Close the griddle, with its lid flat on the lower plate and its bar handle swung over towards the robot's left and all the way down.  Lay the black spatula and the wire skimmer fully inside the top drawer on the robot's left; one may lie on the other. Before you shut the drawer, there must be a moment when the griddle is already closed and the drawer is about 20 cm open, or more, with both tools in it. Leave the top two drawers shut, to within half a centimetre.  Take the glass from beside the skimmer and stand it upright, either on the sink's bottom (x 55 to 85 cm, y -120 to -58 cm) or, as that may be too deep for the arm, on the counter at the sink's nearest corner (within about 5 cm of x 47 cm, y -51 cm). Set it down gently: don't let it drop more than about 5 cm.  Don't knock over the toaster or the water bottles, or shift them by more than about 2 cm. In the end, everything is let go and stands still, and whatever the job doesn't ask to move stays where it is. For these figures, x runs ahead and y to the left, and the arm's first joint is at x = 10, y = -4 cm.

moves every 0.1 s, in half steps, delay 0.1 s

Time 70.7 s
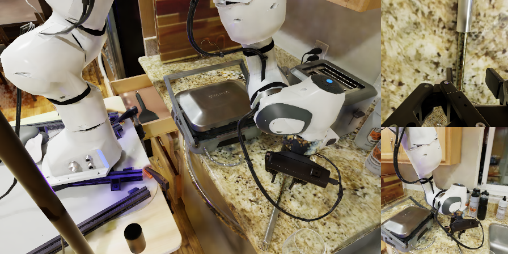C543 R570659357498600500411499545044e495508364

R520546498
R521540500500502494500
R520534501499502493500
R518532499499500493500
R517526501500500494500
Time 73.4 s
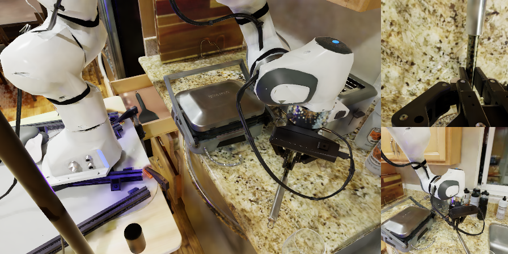C543 R570637359503600498411503546012e482495367

R428386525504498504490
R430388524
R428388522
R428390522504498504490
R427392524503496503490
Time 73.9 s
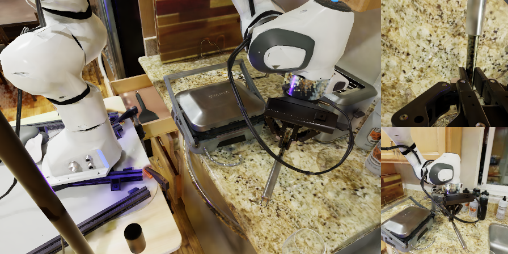C543 R564621363502600499412503547012e468487371

R437418517503496503490
R447444513503496503490
R454468509504496504490
R461484508504496504490
R466488507504496504490
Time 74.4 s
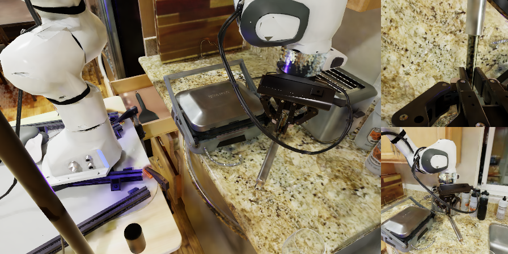C543 R560610365503600498412503547012e458483375

R469488507504496504490
R474484505
R481484503
R490488501
R494494500
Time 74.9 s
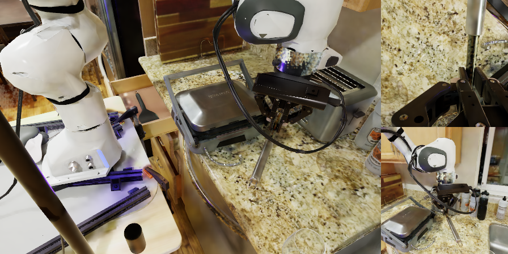C543 R556609365501600500411501546012e456482375

hold
R501504499
R504506499
R506506500
R506504500
R506504500
R506504500
R506504500
R506504500
R506504500
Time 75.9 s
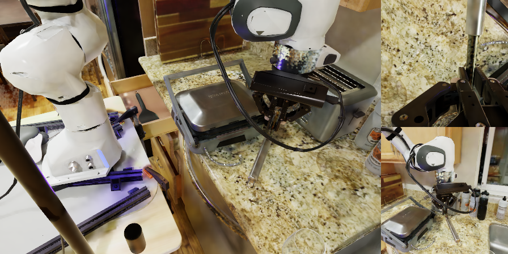C543 R555608365501600500411501545012e454482376

R507502499
R508500500
R508500500
R506500500
hold
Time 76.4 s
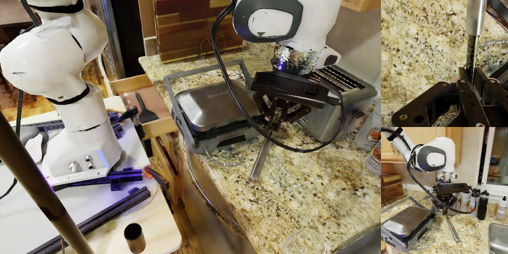C543 R555609365500600500411500545012e455482376

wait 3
R502498526500498500490e498500504
R504494599500488500490e496500517
R496490707501476499490e491498535
R466484827501464499490e481498556
R462486770500472500490e480498546
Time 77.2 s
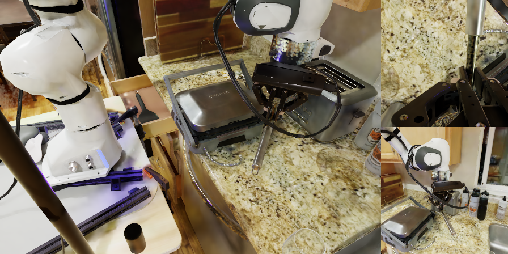C543 R556608381501600501407500538012e455482378

R408482820500464500490e465496554
R423484698500478500490e469496534
R358480760500468500490e451496542
R387482676497478500490e458496528
R302478746497466500490e439496537
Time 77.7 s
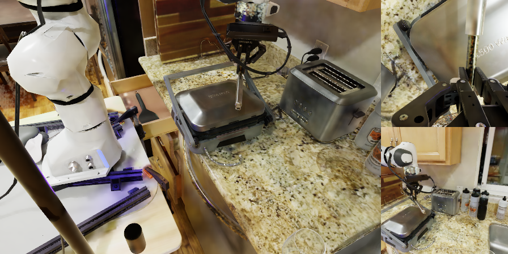C543 R542607437500600503401500515012e452482387

R344480667496476498490e447496524
R257478709496464498490e426496529
R319480631494476500490e440496517
R237482648493468498490e423496516
R315484585493478498490e439496507
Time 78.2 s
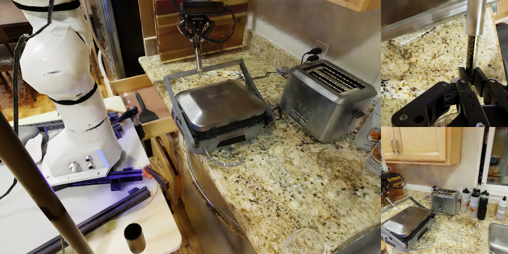C543 R505605479500600504400500492012e444482393

R248486589493472498490e428498504
R221488568492468497490e422498498
R284490540492476497490e436498496
R301490517492480494490e437498490
R371492496493488493490e448498488
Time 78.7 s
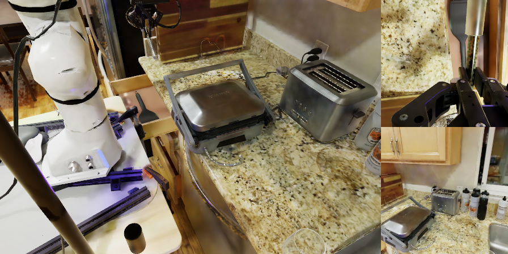C543 R456604498498600503404499471012e435482395

R430494486493494495490e465498489
R474496480494500497490
R502498479494504497490
R511498479494504497490
R511498479493504495490
